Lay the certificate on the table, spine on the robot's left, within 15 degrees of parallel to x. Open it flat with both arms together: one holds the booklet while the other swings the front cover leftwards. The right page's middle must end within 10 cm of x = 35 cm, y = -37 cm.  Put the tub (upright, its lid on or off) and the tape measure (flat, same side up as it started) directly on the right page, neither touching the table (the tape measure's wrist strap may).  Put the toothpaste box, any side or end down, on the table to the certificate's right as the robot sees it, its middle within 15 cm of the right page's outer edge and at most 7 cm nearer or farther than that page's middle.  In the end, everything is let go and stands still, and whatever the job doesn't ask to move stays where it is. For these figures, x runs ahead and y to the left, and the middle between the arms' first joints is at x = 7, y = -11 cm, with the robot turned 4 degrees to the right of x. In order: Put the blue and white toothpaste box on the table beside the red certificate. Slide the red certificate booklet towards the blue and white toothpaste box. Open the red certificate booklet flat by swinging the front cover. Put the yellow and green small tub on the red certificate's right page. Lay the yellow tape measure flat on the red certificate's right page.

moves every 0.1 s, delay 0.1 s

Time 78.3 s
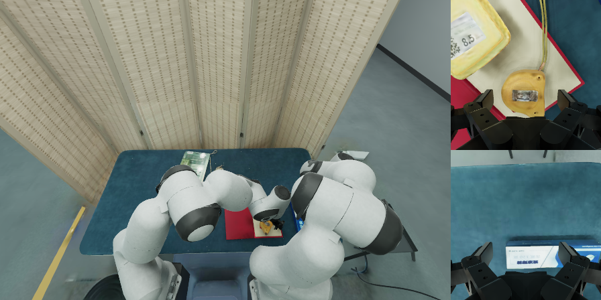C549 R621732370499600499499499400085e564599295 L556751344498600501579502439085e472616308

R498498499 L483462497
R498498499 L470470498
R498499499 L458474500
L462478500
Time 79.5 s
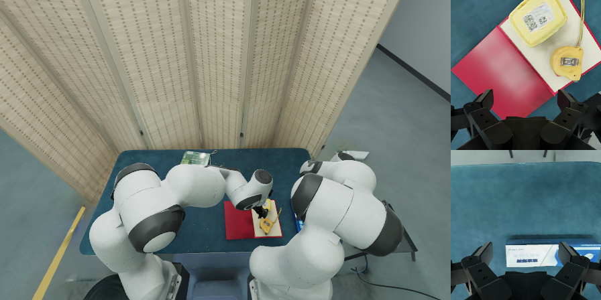C549 R621731370499600499499499400085e564599294 L531733349497600501580503440085e451602299

L465479500499500497500
L470482498499500497500
L473484497499500497500
L477486497
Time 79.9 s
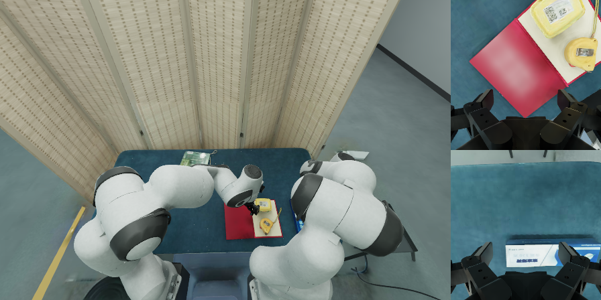C549 R621731370499600499499499400085e564599294 L521728351497600501580503440085e443599294

L480487497
L484489497
L486490497
L487490496
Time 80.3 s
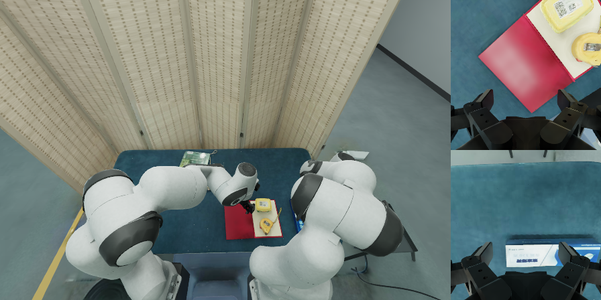C549 R621731370499600499499499400085e564599294 L516726352497600501580503440085e440598292

L488490496
L488490497500500497500
L490491496500500497500
L492493496499500497500
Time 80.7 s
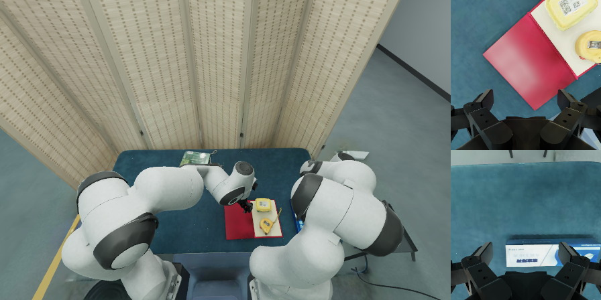C549 R621731370499600499499499400085e564599294 L514725352497600501580503440085e438597290

L494494495
L496495495
L497495495
L497495495
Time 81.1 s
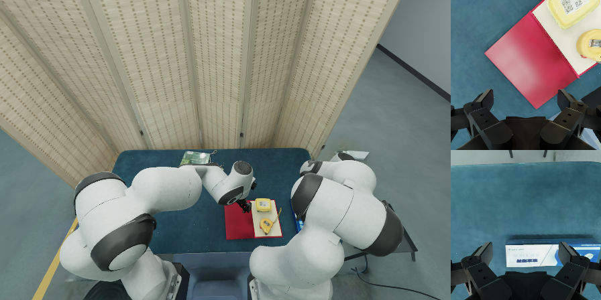C549 R621731370499600499499499400085e564599294 L513724352497600501580503440085e437597290

L498495496
L498495496
L498496498
L499498498
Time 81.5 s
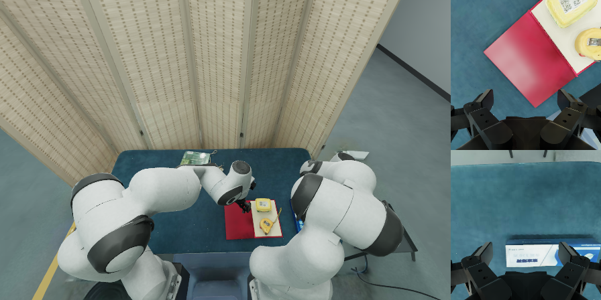C549 R621731370499600499499499400085e564599294 L512723352498600500580501440085e436597289

L500499498
L500499499
hold
hold
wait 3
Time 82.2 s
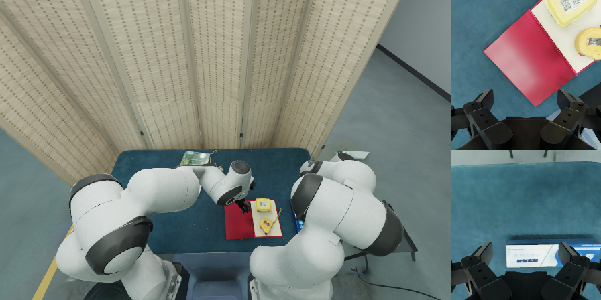C549 R621731370499600499499499400085e564599294 L512723351498600500580501440085e436597288

hold
hold
hold
hold
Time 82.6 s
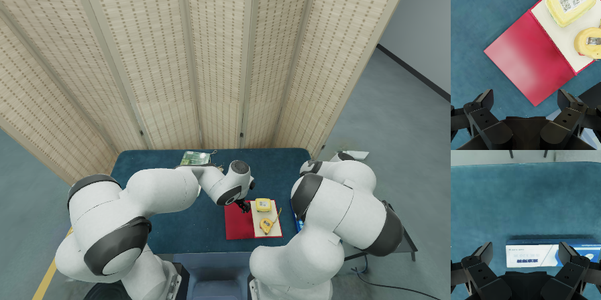C549 R621731370499600499499499400085e564599294 L512723351499600500580501440085e435597288

hold
L502501500
L502501500
hold
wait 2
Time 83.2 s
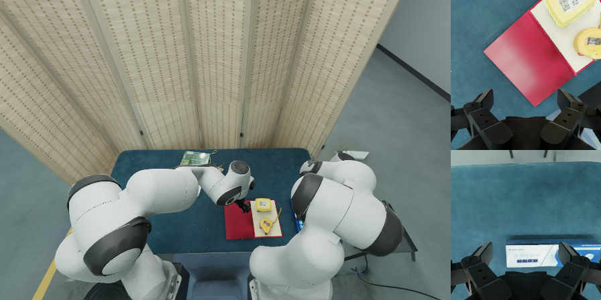C549 R621731370499600499499499400085e564599294 L512723351499600500580500440085e435597288

hold
hold
hold
hold
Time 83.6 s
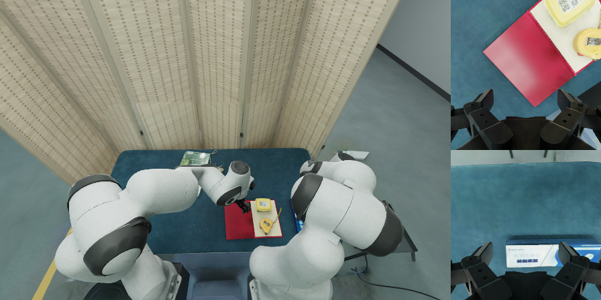C549 R621731370499600499499499400085e564599294 L512723351499600500580500440085e435597288

hold
hold
hold
hold
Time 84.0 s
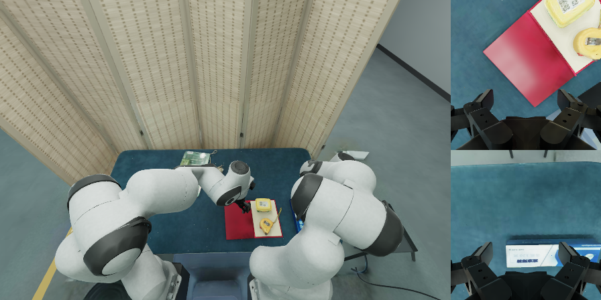C549 R621731370499600499499499400085e564599294 L512723351499600500580500440085e435597288

done
